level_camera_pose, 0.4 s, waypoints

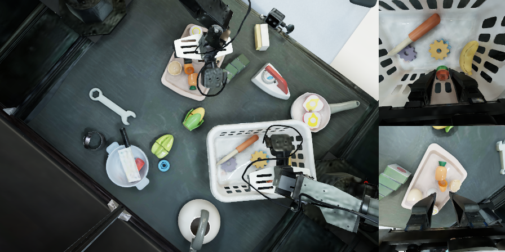R 13 695 250, -24 97 -6, -96 -24 -16, 32. L 221 708 -91, -1 100 0, 100 1 7, 33. Camera 757, 0 100 8, 100 0 0
R503674313476597494404476484032 L555677227499600500600501507033

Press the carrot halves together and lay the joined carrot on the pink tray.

R503674313476597494404475484031 L556678227501600499600499507000
